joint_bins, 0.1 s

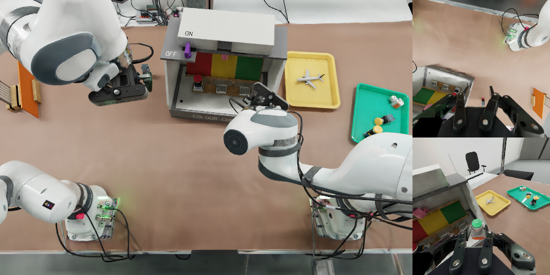R joints 3 -20 63 -138 -39 116 127, 323 -196 292, 66 -41 -63, -61 -79 -12, 37. L joints -29 -32 -18 -122 -5 92 125, 257 236 458, 3 4 -100, -19 98 4, 52. Camera -88 16 1042, 35 1 -94, 0 -100 -1

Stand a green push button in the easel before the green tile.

117 141 140 128 103 125 136 1 128 127 135 130 124 119 134 157
